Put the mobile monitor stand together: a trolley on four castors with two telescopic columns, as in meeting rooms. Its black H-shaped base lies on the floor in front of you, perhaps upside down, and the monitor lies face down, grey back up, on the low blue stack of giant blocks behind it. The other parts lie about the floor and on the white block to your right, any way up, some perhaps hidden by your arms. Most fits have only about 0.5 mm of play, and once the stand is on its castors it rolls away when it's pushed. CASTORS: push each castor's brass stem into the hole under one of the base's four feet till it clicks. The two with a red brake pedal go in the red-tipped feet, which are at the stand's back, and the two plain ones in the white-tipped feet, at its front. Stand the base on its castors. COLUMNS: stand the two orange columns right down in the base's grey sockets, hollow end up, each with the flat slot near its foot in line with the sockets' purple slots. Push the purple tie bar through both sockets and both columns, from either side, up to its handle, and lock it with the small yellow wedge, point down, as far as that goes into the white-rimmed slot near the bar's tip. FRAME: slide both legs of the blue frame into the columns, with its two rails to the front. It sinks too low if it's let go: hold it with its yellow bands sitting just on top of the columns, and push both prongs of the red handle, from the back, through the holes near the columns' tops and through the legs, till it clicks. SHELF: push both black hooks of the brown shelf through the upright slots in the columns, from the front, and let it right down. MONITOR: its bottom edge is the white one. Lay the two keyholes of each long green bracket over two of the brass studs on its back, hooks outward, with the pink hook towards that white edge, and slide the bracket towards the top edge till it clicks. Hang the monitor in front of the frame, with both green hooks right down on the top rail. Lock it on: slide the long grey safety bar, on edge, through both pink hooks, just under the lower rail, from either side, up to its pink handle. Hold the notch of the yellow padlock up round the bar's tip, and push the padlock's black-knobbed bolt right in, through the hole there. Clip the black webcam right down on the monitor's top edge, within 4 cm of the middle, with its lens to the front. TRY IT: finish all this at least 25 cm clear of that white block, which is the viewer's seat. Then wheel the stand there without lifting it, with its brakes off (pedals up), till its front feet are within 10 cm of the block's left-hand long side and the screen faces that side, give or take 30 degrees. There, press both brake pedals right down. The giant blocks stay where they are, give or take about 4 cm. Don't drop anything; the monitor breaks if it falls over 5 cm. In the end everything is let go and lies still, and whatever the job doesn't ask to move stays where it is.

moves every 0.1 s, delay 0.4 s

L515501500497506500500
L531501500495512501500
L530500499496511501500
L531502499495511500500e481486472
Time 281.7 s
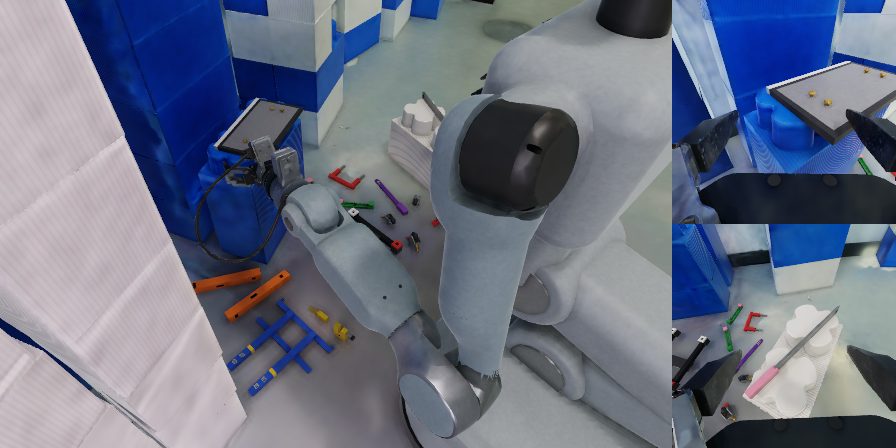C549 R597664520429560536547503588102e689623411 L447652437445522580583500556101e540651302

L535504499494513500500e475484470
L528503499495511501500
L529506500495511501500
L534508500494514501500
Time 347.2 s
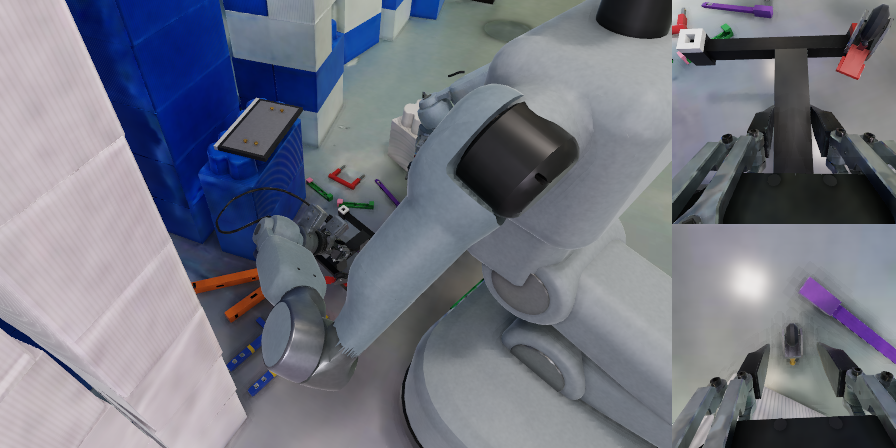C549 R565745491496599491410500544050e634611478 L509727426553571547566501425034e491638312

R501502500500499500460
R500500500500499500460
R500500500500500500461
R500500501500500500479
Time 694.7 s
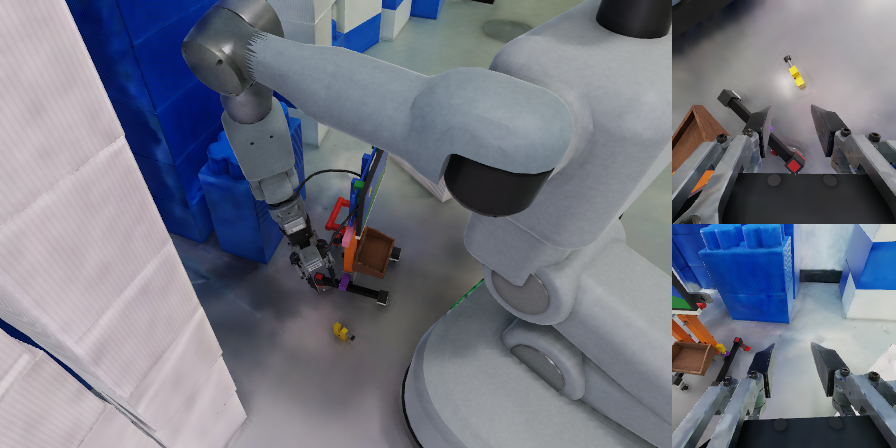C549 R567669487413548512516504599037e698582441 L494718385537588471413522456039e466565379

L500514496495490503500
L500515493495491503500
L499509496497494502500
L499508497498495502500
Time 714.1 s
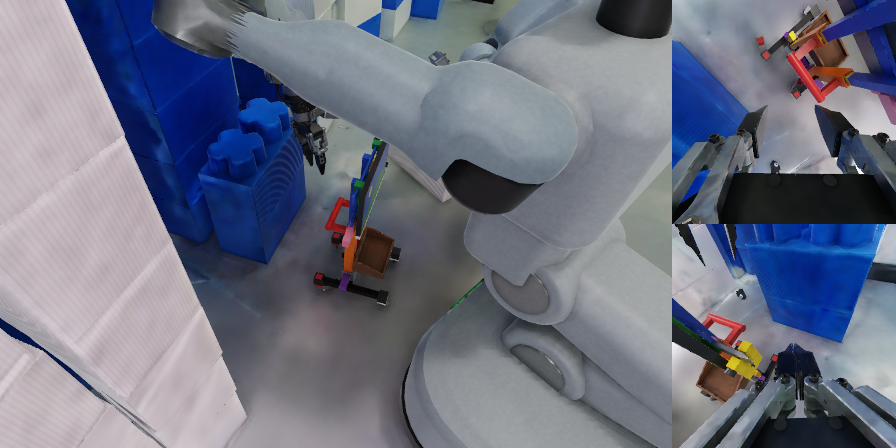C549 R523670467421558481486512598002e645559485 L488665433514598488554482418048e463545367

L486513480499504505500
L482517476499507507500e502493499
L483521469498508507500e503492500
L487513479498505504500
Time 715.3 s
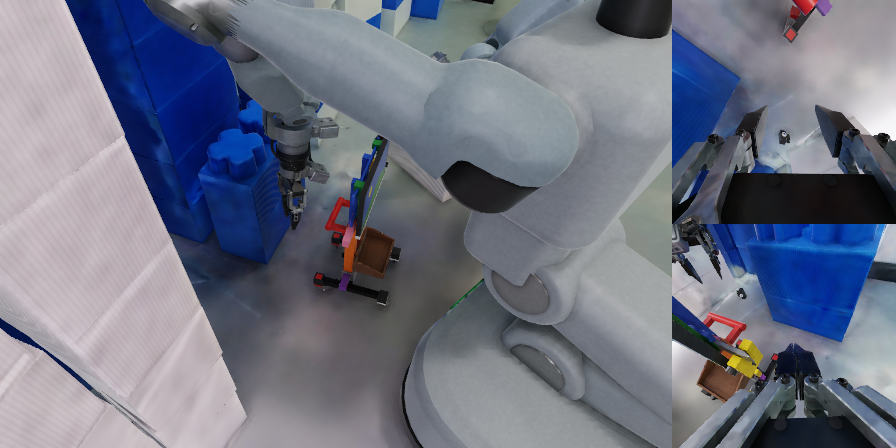C549 R524670467421558481486512598002e645559485 L472684408489598485536490407048e464541365

L485514481499505503500
L479518480500507504500e500503503
L476522473500507505500e499506503
L483514480499505504500
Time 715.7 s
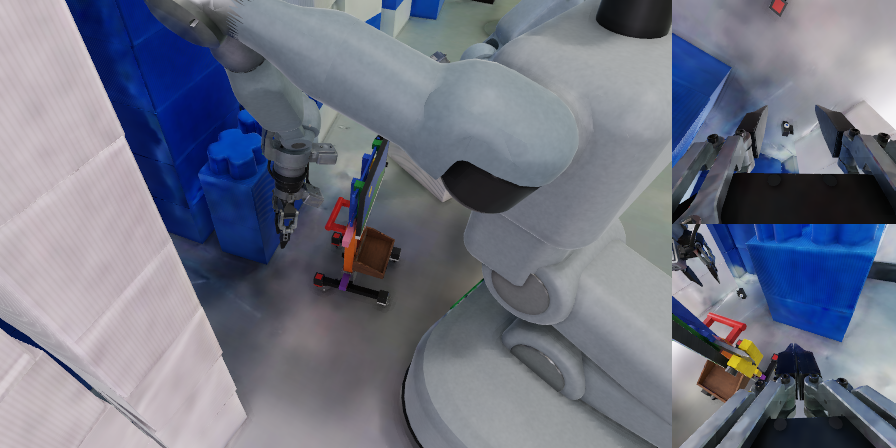C549 R524670467421558481486512598002e645559485 L466691400481597487527493404048e464541365

L483514483499504502500
L474518485501505503500
L469521478500505503500
L480514484499503502500
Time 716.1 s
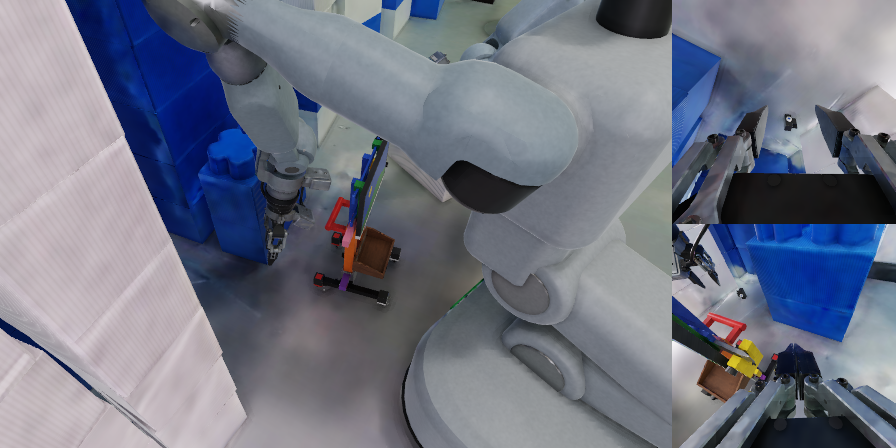C549 R524670467421558481486512598002e645559485 L460697394475596490519495402048e463544365

L477513488500503502500
L471517490501504502500
L465520484500504502500
L476513489500503502500
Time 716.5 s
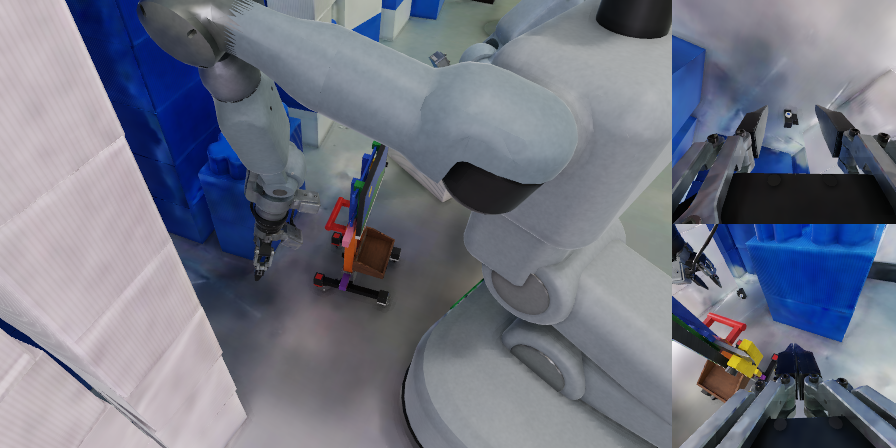C549 R524670467421558481486512598002e645559485 L452704388472596493512496401048e461547364

L474512491500502501500
L470517493500503500500
L461519489500503501500
L474512492
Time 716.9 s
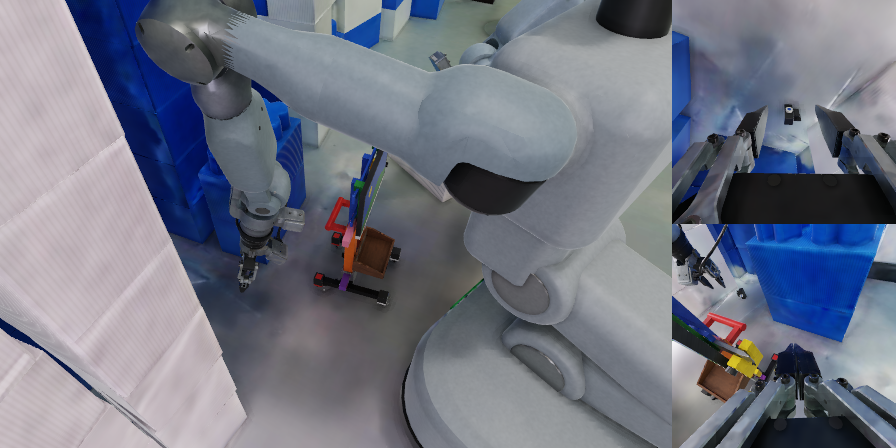C549 R524670467421558481486512598002e645559485 L442710385470595496506498400048e460552363

L473512493500502501500
L469517496501504500500
L463518492500503500500
L473512492
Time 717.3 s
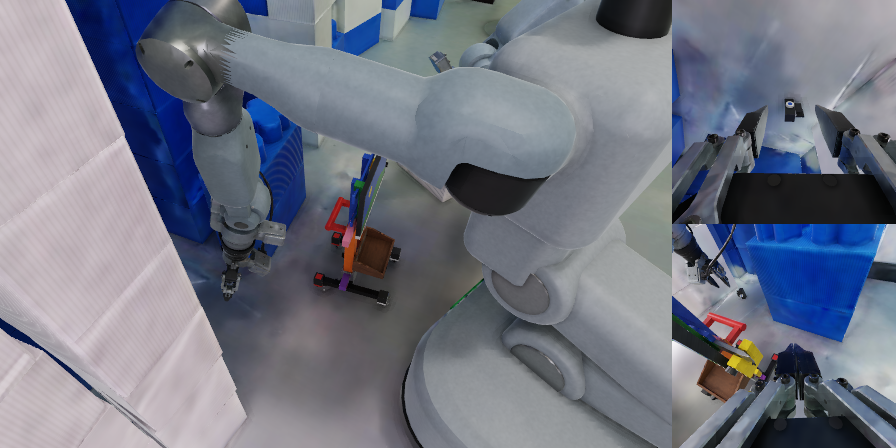C549 R524670467421558481486512598002e645559485 L433716384471596498502498400048e458557362

L476509495500502501500
L479510496
L479509495500502500500
L482507496
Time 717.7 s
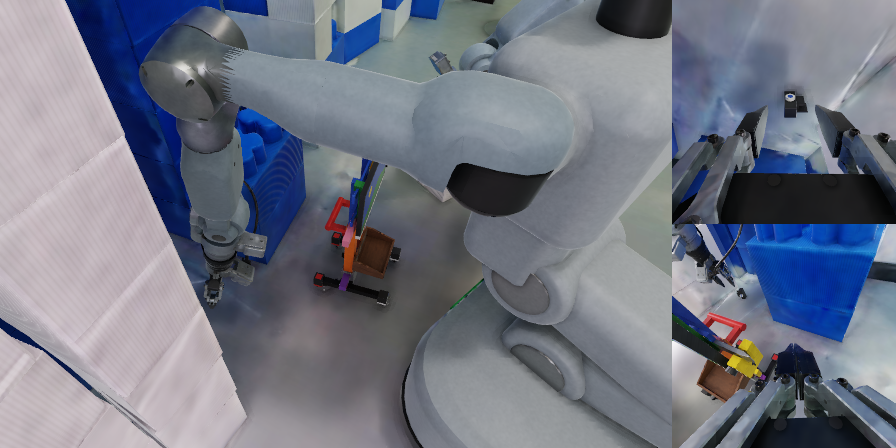C549 R524670467421558481486512598002e645559485 L423722383473596500498500400048e458563361

L483505496
L487505496500501501500
L489504497
L490504497500501500500
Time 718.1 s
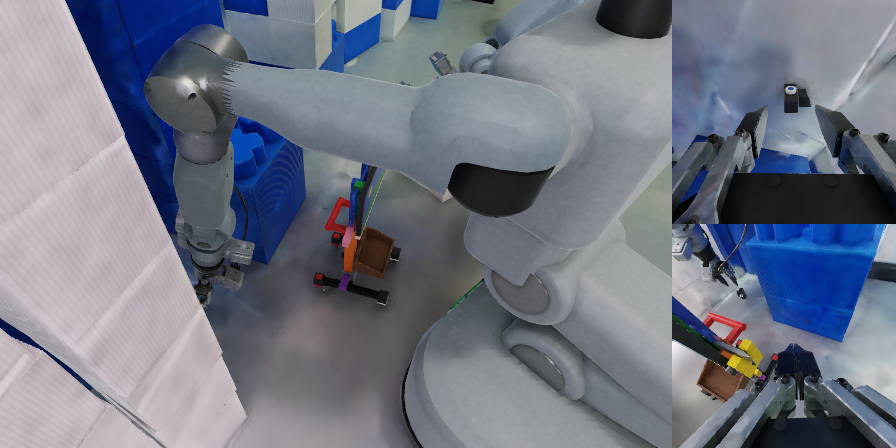C549 R524670467421558481486512598002e645559485 L418726383474597502495501400048e457567361

L489503498
L488503497500502500500
L491502497
L494501496
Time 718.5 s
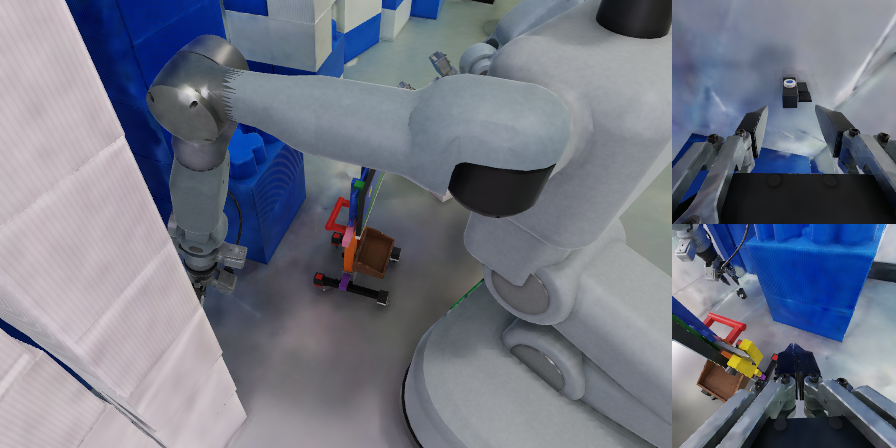C549 R524670467421558481486512598002e645559485 L415728383474597503494501400048e457570361

L496500496
L496500497
L496499497
L496499497
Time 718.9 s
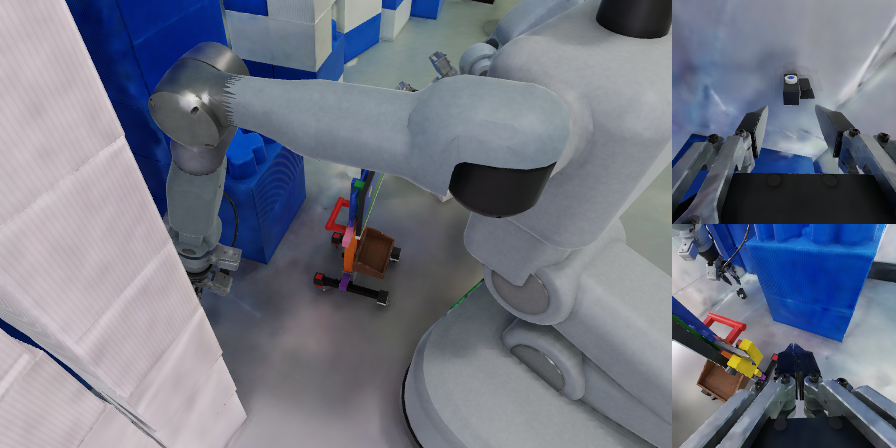C549 R524670467421558481486512598002e645559485 L413729383475597503493502400048e457571361

L496500497
L496500497
L496499497
L497499497
L497499497
L496499497
L496499497
L496499497
L496499497
L496499497
L496499497
L496499498
L496499498
L498500499
L499500499
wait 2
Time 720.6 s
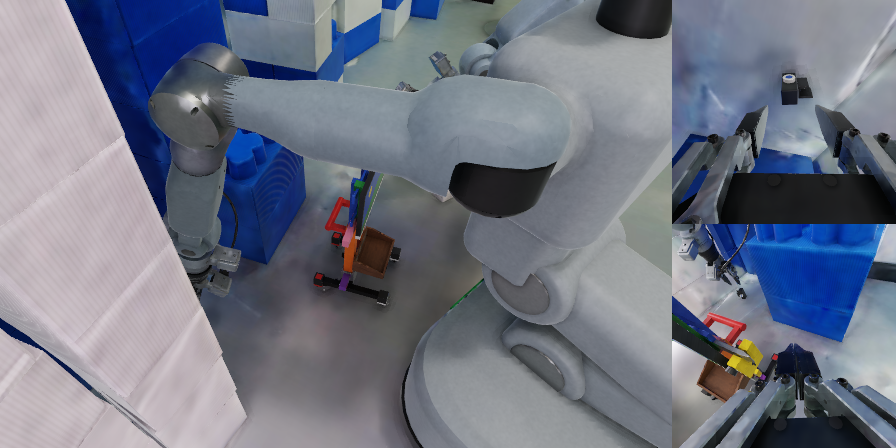C549 R524670467421558481486512598002e645559485 L412729383475597503492501400048e457572361

L495509499499497500500
L492516500499496500500
L495516502500497500500
L496513502
L497512502
L498511503
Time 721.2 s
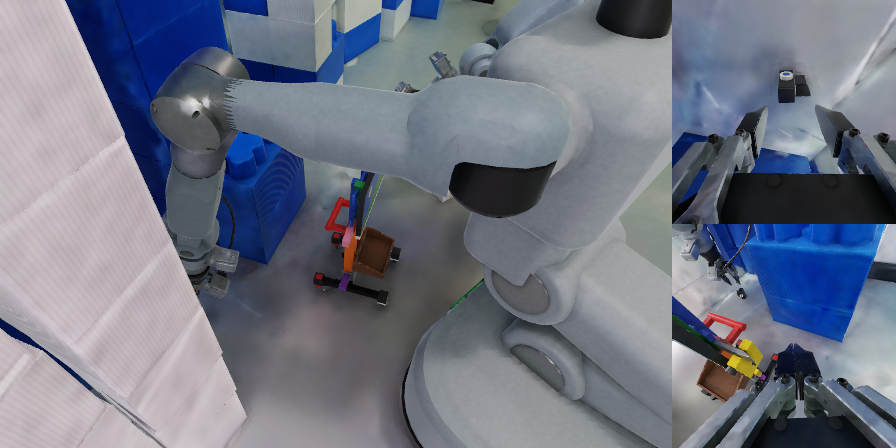C549 R524670467421558481486512598002e645559485 L410732382475597501496500400048e457574361

L499507503
L500507502
L500507502
L501508502
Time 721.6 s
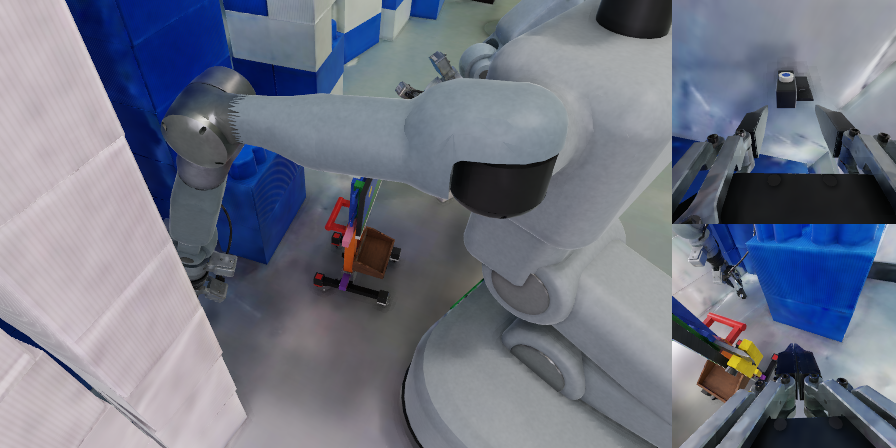C549 R524670467421558481486512598002e645559485 L408736382474597501497500400048e458580362

L500508503
L500507503
L501504503500499500460
L501501503500499500460
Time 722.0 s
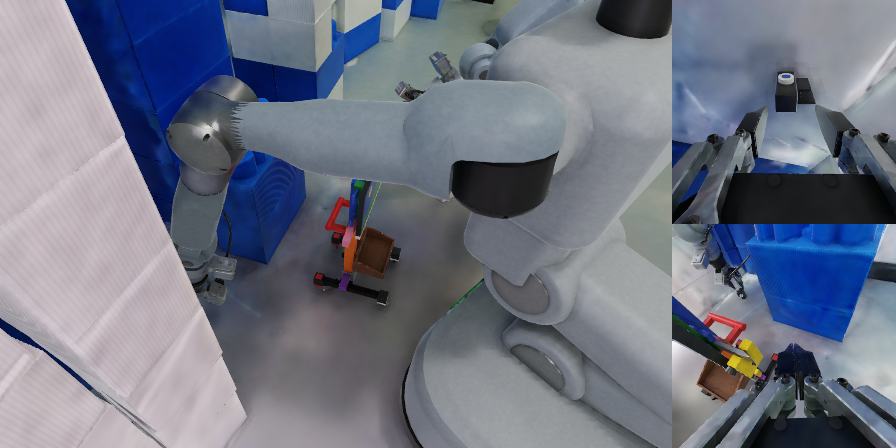C549 R524670467421558481486512598002e645559485 L408739382474597501497500400048e459583362

L501500503500500500462
L501500502500500500478
L501500502500500500478
L501500502500500500478
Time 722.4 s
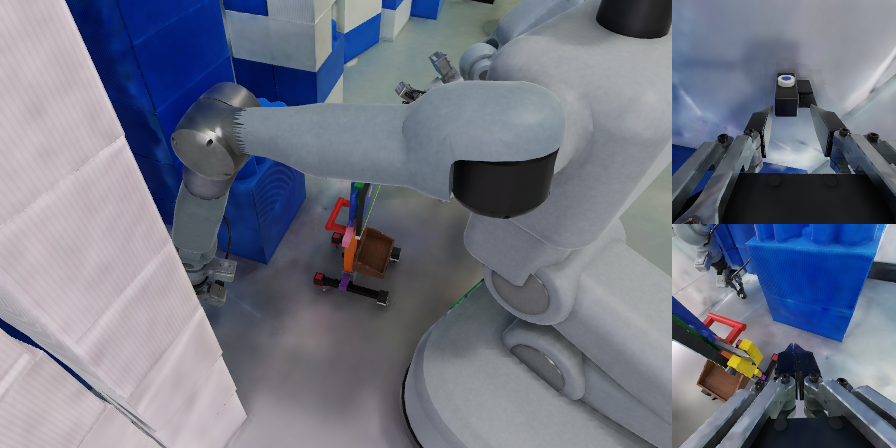C549 R524670467421558481486512598002e645559485 L408740382474597501498500400022e459585362

L501500502
L501500502
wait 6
R500484497496496505500 L501487503501501499490
R501468494492492510500 L502474505502502499490
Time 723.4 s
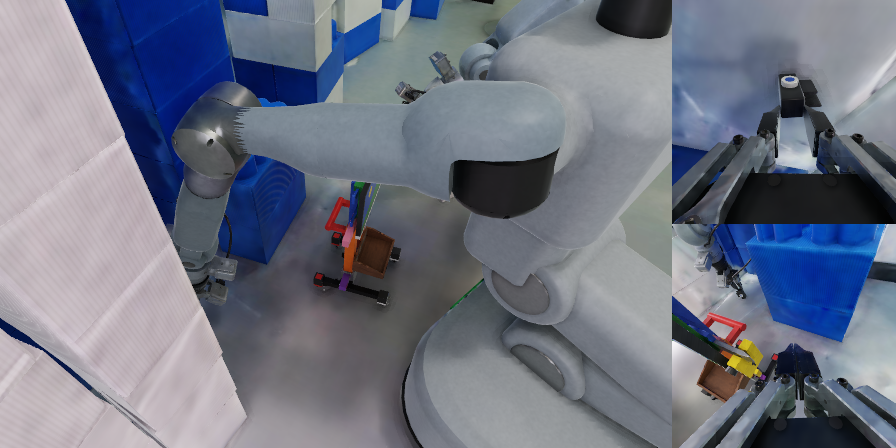C549 R524670467421558481486512598002e646559485 L408740382474597500498500400022e459583362

R500462500492492512500 L503478511505506498490
R500463500492493512500 L508490517507509497490
R499477502495496507500 L507497509504506497490
R500478501495496507540 L508498513505507496490
R501469496493493510540 L511499523509511495490
R501479501495496507534 L507500516506507497490
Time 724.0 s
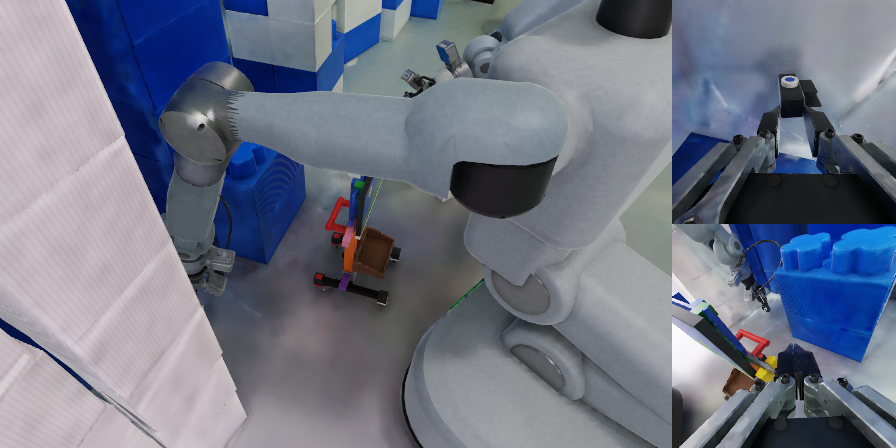C549 R524656463417542464470521593002e650560484 L410733389477597509490507401022e458578361

R500479501495496507515 L509497513506507497490
R501470496492493510506 L516493521508512495490e497498490
R500479500495495507500 L511494513505508496490e497499490
R500479499495495507500e500508501 L512489514506508496490
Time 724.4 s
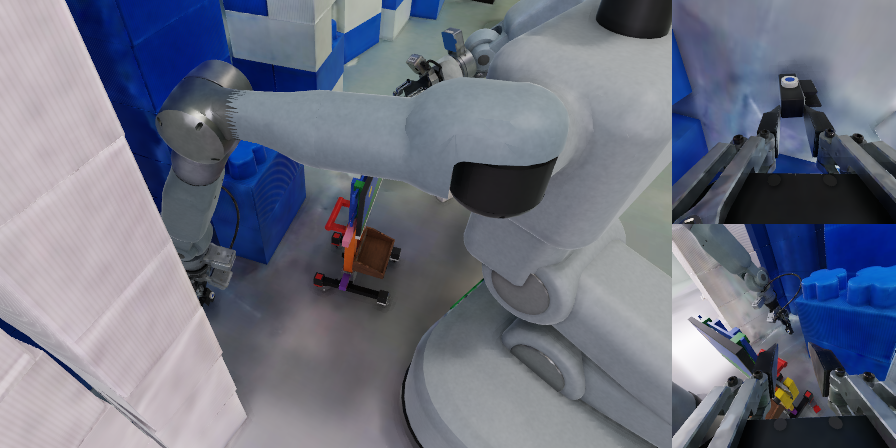C549 R524646462416530455461524589042e652561483 L414732396484597520479517404022e457577360

R500467495492493510500e499511501 L519482519508513495490
R500462497491492512500 L523476516507516495490
R501463497491492512500 L524474511506516495490
R500464495491491511500 L524472508505516496490
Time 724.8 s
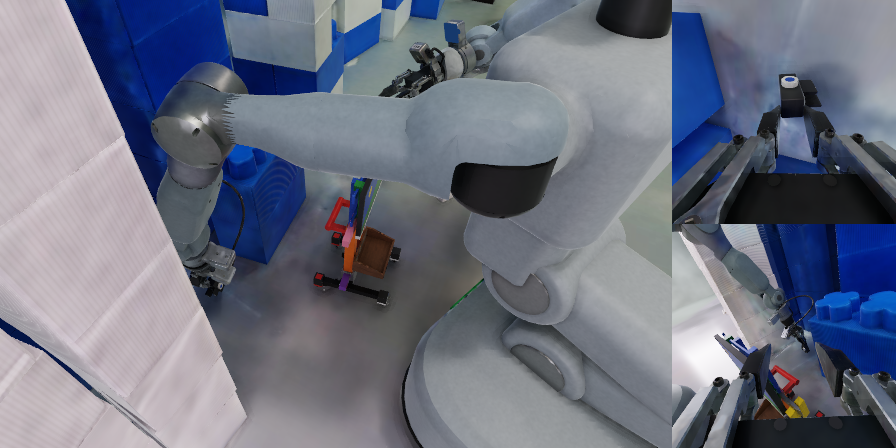C549 R525635460418515445450527582047e651563484 L420729404494595531467528410022e457575358

R500464495491491511500 L524470505504517496490
R499480498495495507500e496512501 L524470503503517496490
R499497501e503510499 L520471502502515498490
L515479500501510499490e500484493
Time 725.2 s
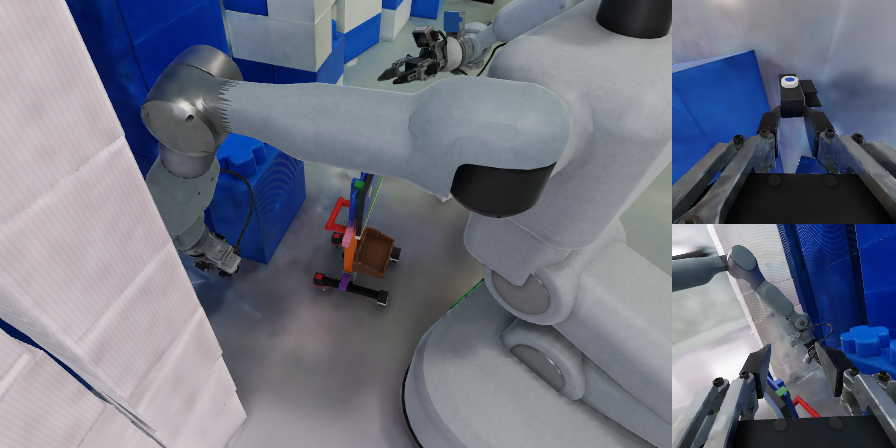C549 R526619457425493434435528571047e649567484 L430719411509591540448539424022e456568357

L517478501501511498490e500484493
L520474500501513497490
L515476502501511498490
L516477500500511498490
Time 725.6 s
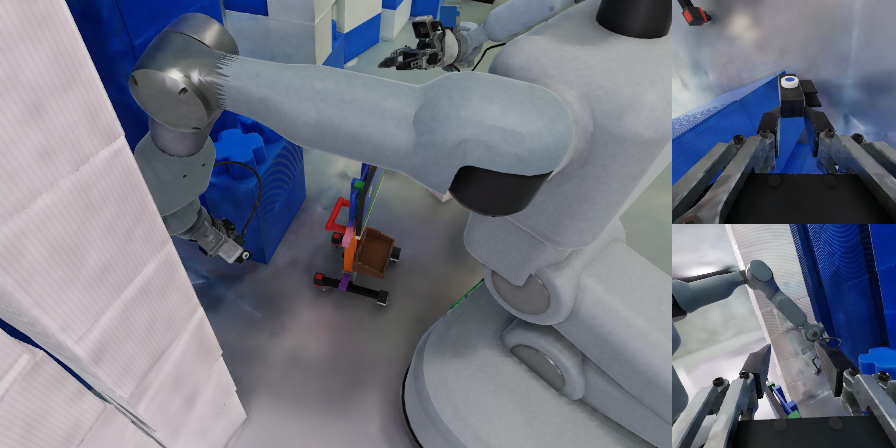C549 R526613457429485432431527567047e647570485 L438708413520589540434543438022e456560356

L520474498500513498490
Re505505498 L517475500500512498490
Re506505498 L517475499500511498490
L519473498499512498490e505481498
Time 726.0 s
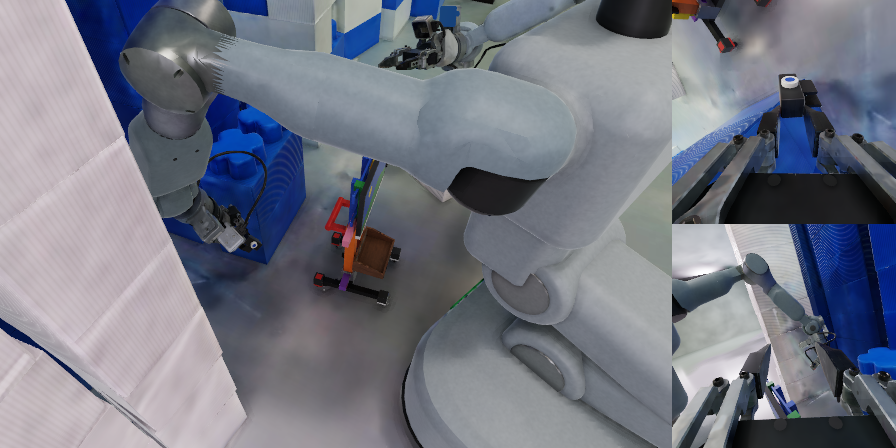C549 R526614457429485432431527567047e648571485 L446698413530588537426546451022e457553355

L519473499499512498490
L519472503500511497490
L521471502499511497490
L520470501499511497490
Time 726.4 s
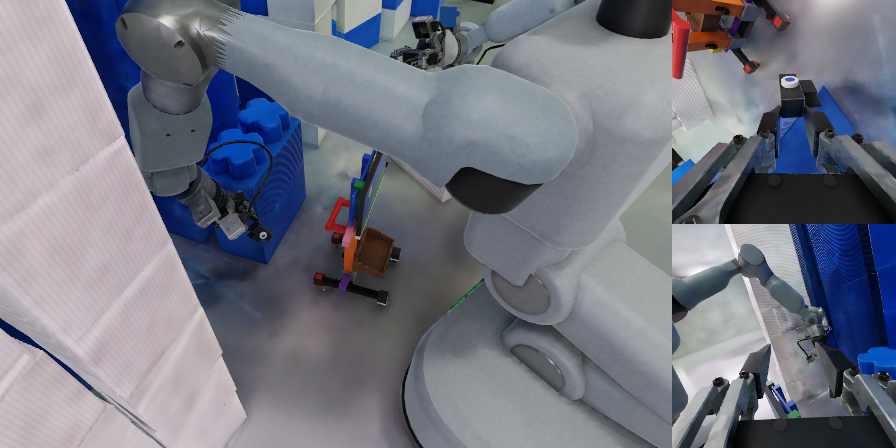C549 R526614457429485432431527567047e648572485 L453687413539587530419548465022e459545356

L521470502499509497490
L520471502499507497490
L521471502498507496490
Re505504498 L512482501499504497490
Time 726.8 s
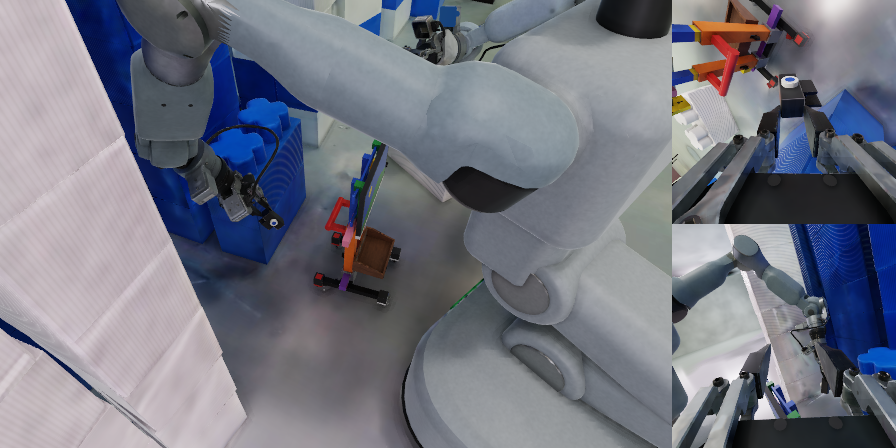C549 R526614457428485432431527567047e649572485 L462675414547585523417552479022e462538357

Re505504498 L512482504499502497490
L518476503498502496490e512484510
L521470507499503496490e516480513
L511483502499502498490
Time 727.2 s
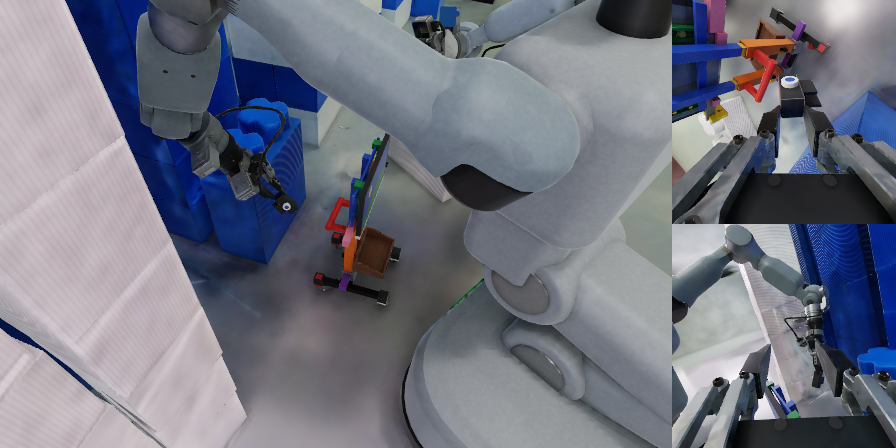C549 R526614457429486431431527567047e649572485 L469665416553583517418555486022e466531359

L511484502498499496490
L517477505498497494490
L519471510499496494490
L512482506500498496490e512488509
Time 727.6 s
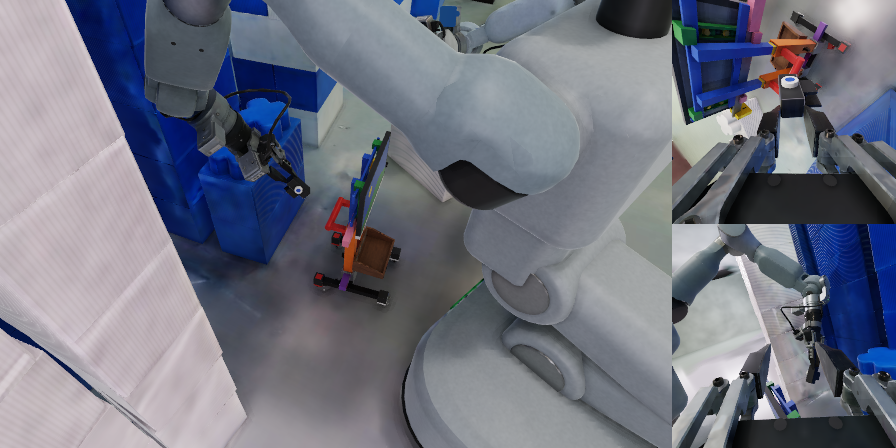C549 R526614457428485432431527567047e649573484 L476655418557581515420559488022e470525361

L513483506500496495490e513488509
L515479506498492494490
L517475508499492493490
L518475511500490493490
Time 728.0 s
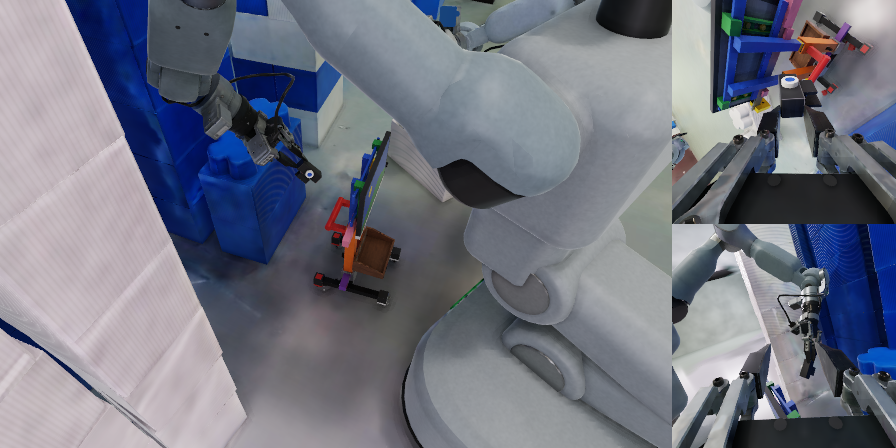C549 R526614457428485432431527567047e649573484 L483646422563576517426565484022e473521361

L519474513500488492490e511485496
Re504504498 L514480507500491494490e510488499
Re504504498 L514482507500489493490
L516478511500485491490
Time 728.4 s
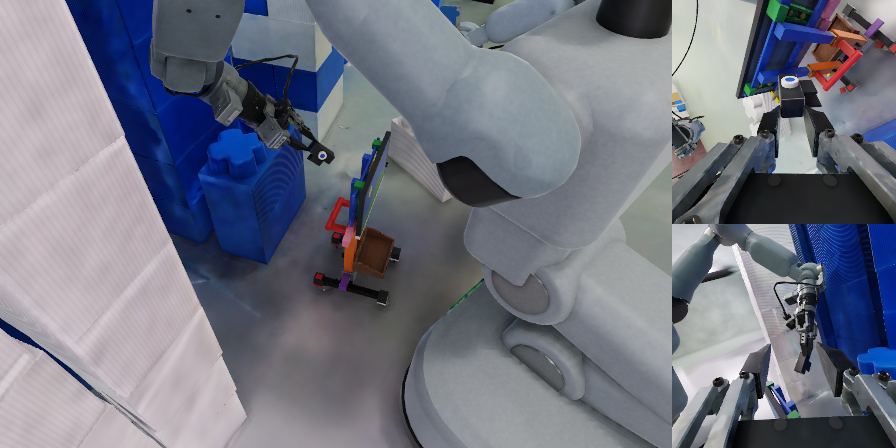C549 R526614457428485432431527567047e650573484 L490637426568570524435572475022e477516362

L518476511500484491490
L517477511501484492490
L517479510501484492490
L516480510501484493490e508486479
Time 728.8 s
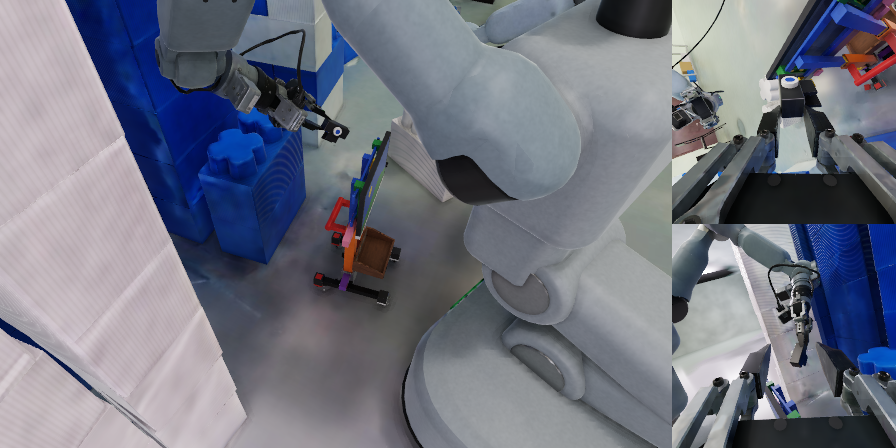C549 R526614457429485432431527567047e650574484 L497627432569561538449579466022e481511359

L510489503500490496490e500494478
L511488504502492495490
L510487508502489495490
L510488505501490496490
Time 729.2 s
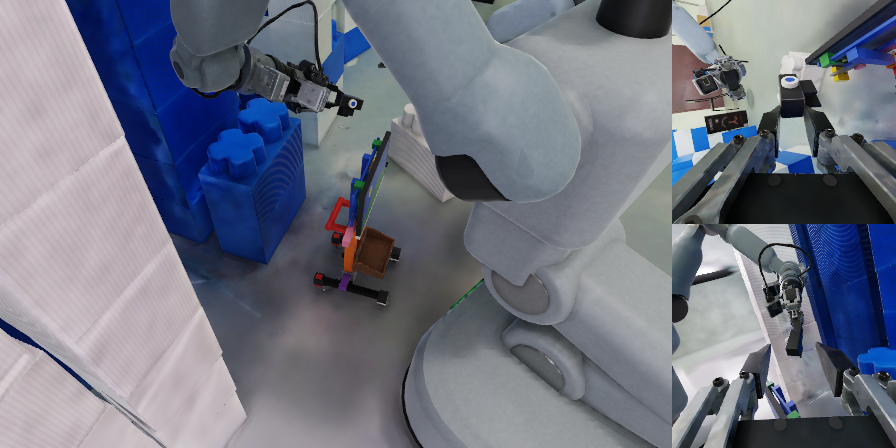C549 R526614457428485432431527567047e650574484 L503618438564553556468584457022e486505355

L507494501500495498490e496499481
L504496501500496498490e491503477
L505491505502494497490
L506492504502495498490
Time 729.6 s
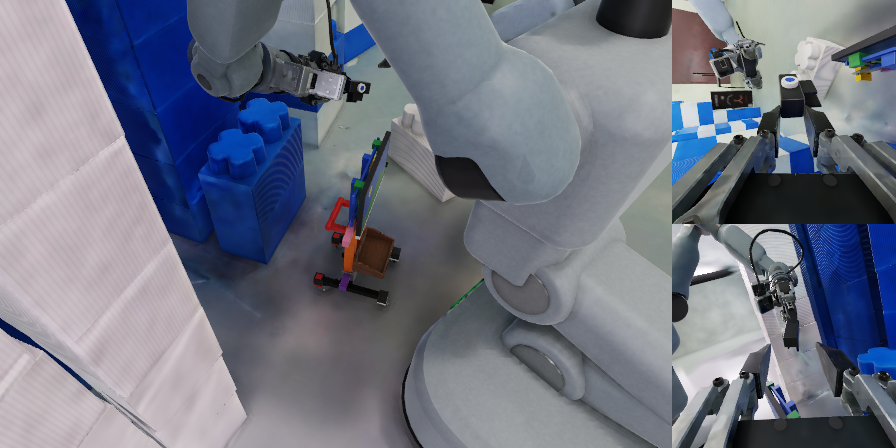C549 R526614457428485432431527567047e650574484 L507613441559547565479587456022e487502349

L506495502501496498490e497501486
L504495502500496498490e494503483
Re504504498 L505493503501496497490
Re504504498 L505493504501496498490
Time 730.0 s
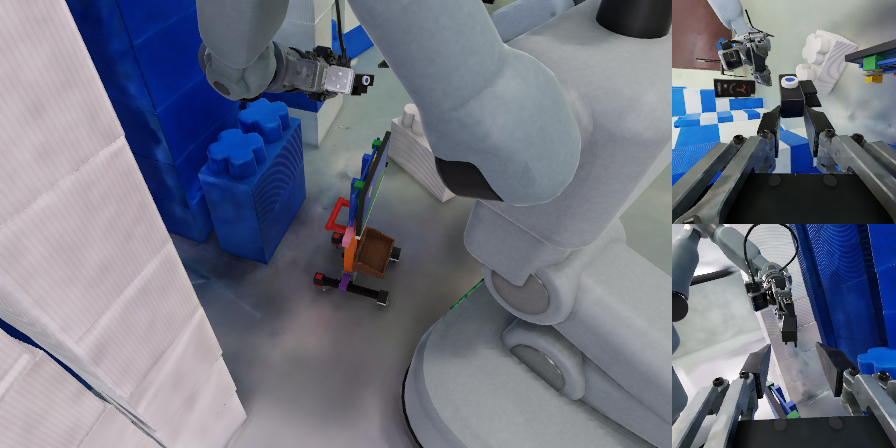C549 R526614457428485432431527567047e650574484 L509610442555545570484588455022e487501343

L503496502501497499490
L502499500e496503491
Le494504492
hold
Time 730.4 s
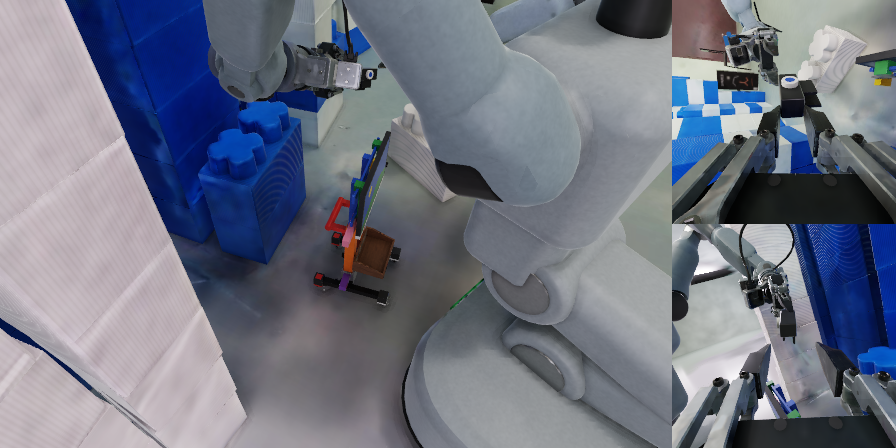C549 R526614457428485432431527567047e651575484 L510609444552543574490589455022e486501339

hold
hold
hold
hold
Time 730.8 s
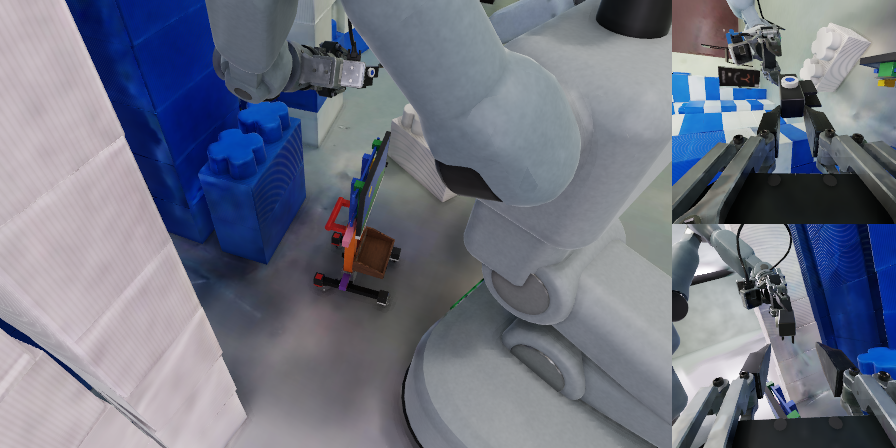C549 R526614457428485432431527567047e651575484 L510608444551543574490589455022e486501338

R493495491501500498500
R487492484501499496500
R489489483501498498500
R490493485
R490495487
R491496487500498499500
R494497491
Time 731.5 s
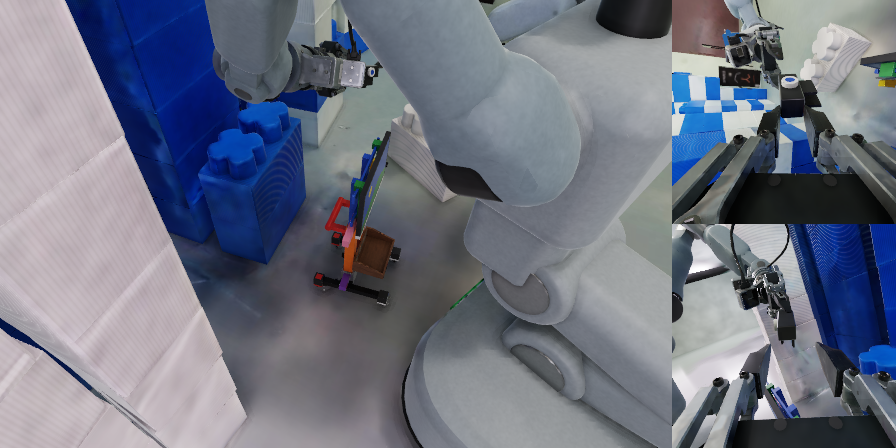C549 R522612453428489431432529567047e651574484 L510608444551543574490589455022e485501337

R495497493
R495498494
R495497493
R495497493
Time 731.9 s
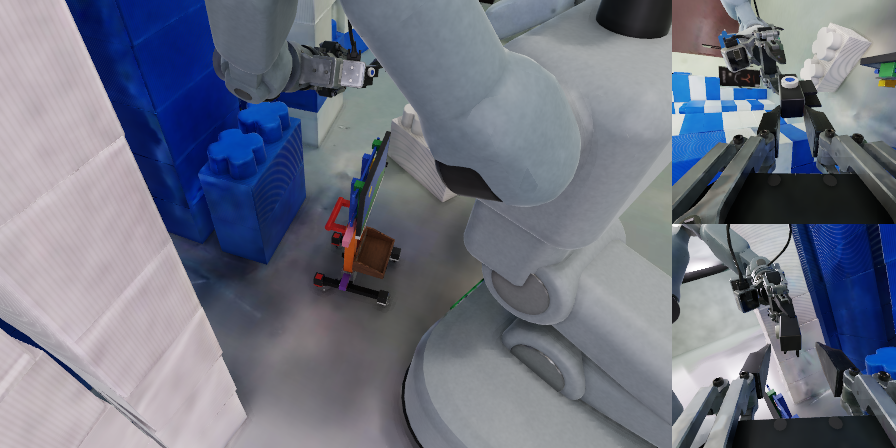C549 R519611449429490431431530566047e649573485 L510608444551543574490589455022e485501337

R494497493
R496498494
R498498496500500501460
R500498498500500501460
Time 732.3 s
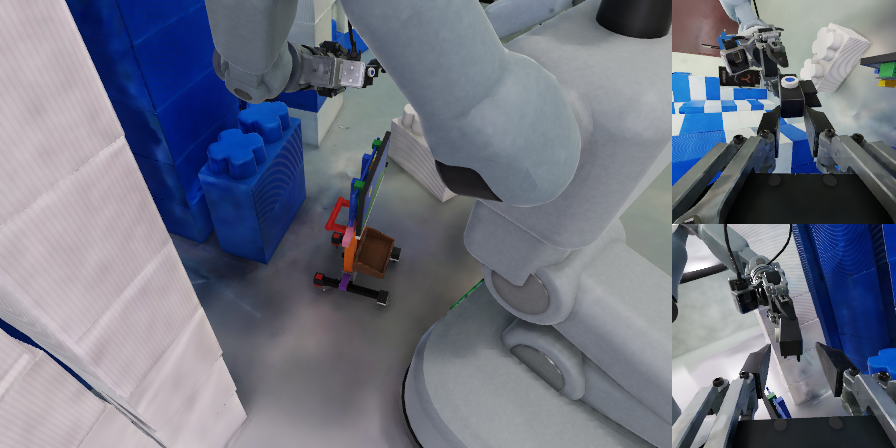C549 R517610447429490431431530566047e648573485 L510608444551543574490589455022e485501337

R500499499500499500464
R500500500500500500477
R500500500500500500477
R500499500500500500477
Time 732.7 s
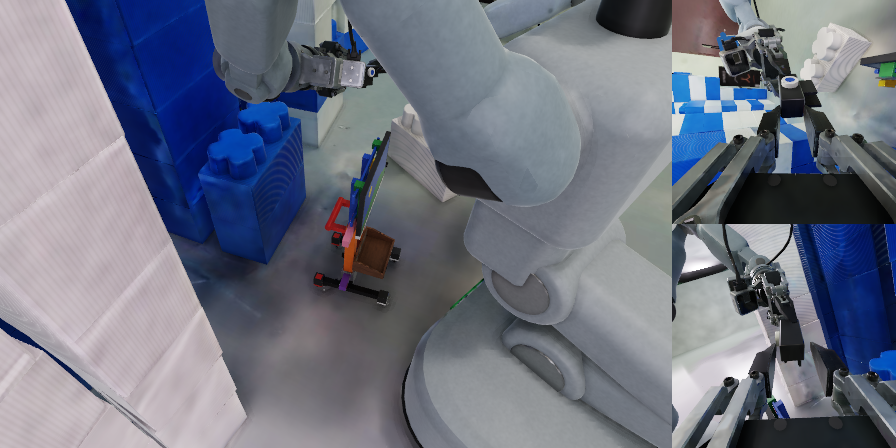C549 R516610446429490431431530566024e647573485 L510608444551543574490589455022e485501337

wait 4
L500500500500500500519
L500500500500500500519
L500500500500500500517
L500500500500500500505
hold
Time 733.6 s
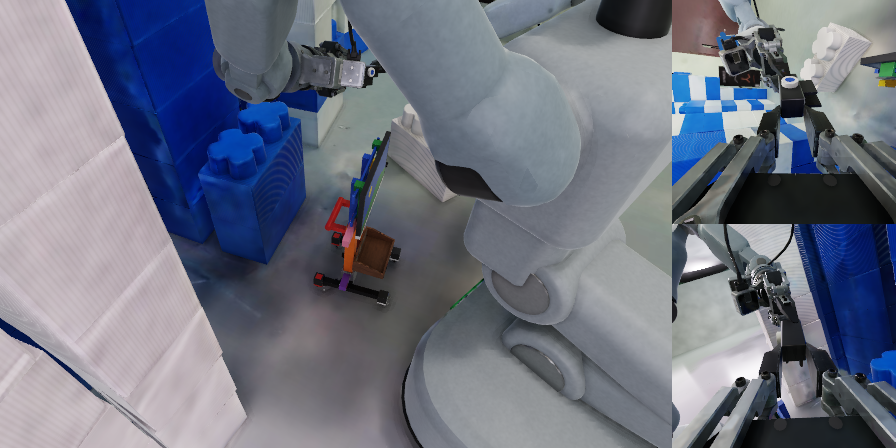C549 R516610446429490430431530566024e647573485 L510608444551543574490589455023e485501337

hold
hold
L493494491
L487489481
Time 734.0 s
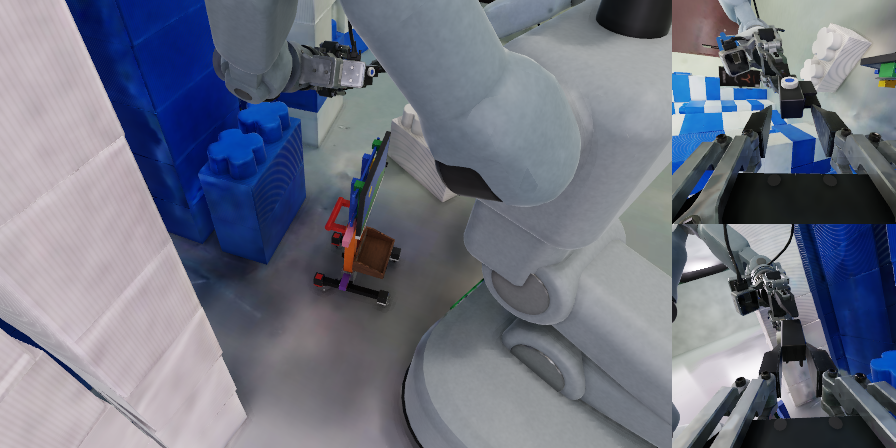C549 R516610446429490430431530566024e647573485 L510608444551543574490589455040e485502335

L481487478e497505456
L482487478e495509452
R502509491506495501490 L489490488
R504517482511490502490 L494495497
R504521479512487502490 L498500499e493509487
R504521481512487502490 L498500500e491512483
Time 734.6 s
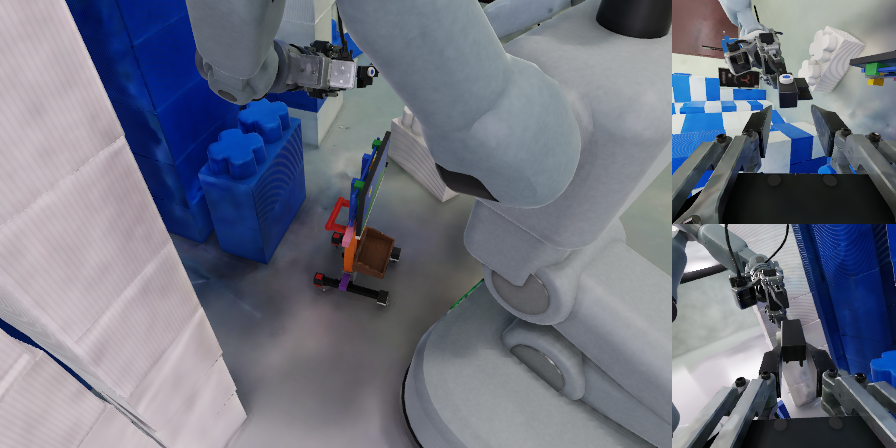C549 R516610446429490430431530566024e646573486 L505604435552543574490589455040e485502326

R503521482513488502490 L499497502
R504521482513488503490 L499498502
R504520481512488503490 L498499501e494509489
R504521480512488502490 Le492512486
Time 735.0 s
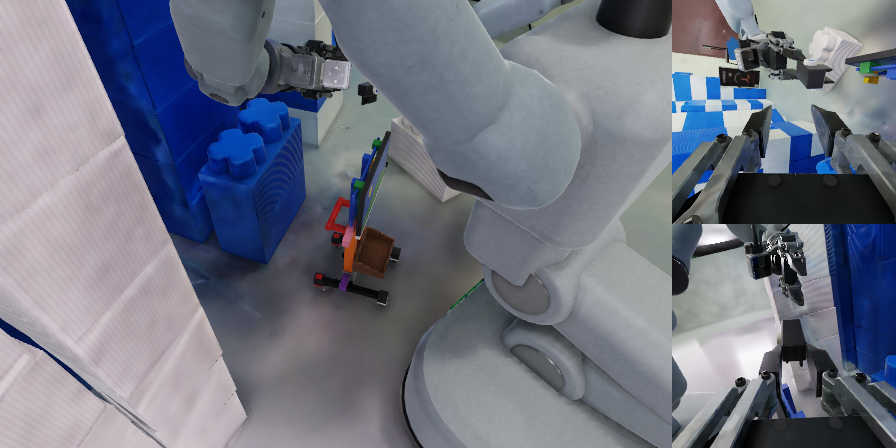C549 R519618438442500419420517557024e640573487 L504603434552543574491589455040e483505318

R504520481512488502490 L513503501498504506500
R504519483511488502490 L527509500496508513500
R502512490506493501490 L524506500497507510500e507492504
R501514494504496501490 L524508498497508509500e503496505
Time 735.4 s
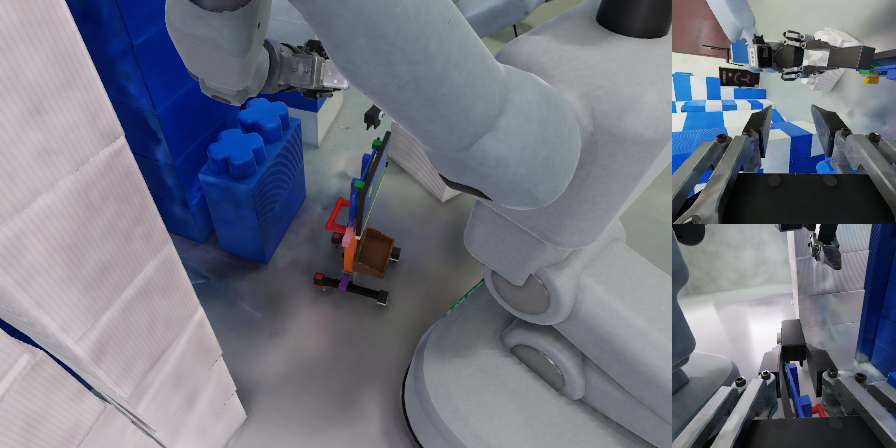C549 R521627430456514411411505545024e631572489 L504603434552543574491589455040e482507316

R502521495504496501490 L528510499496511512500
R501515495502498500490 L532513498496515513500
R500507498e501508500 L527513499498516512500
Re503507500 L520512500499516510500
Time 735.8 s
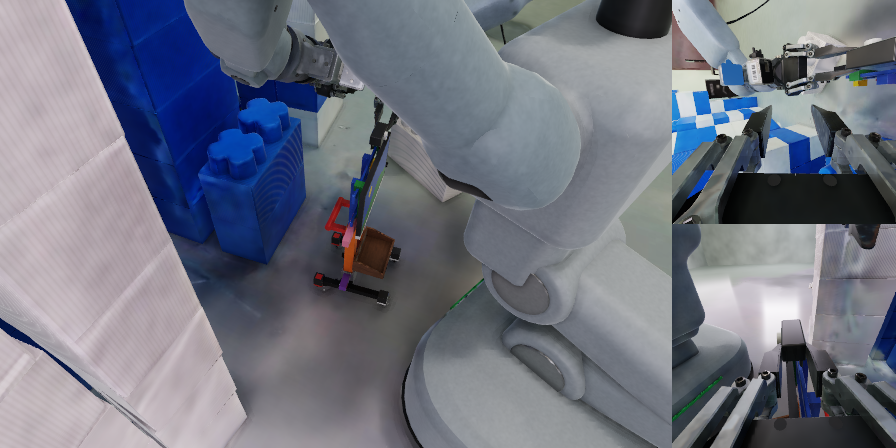C549 R522633425466523409406498534024e625571489 L513606434551554567473584453040e484504318

L515509502500517510500
L509506502502517509500e492506514
L506504503503517509500e491507511
L502502504504516508500
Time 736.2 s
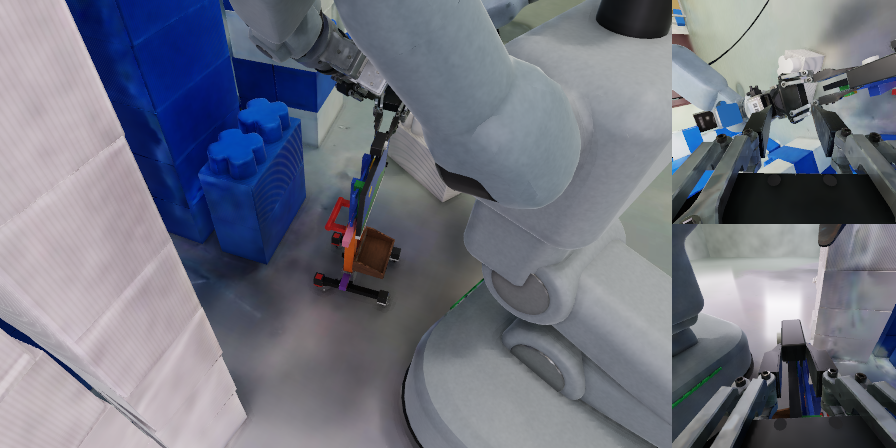C549 R522636424468525409406497533024e624573489 L524612432554566552449575459040e485502326

L499501505505517508500
L496500504505517508500
L494499505506516508500e500500512
L492498506506516508500e505496513
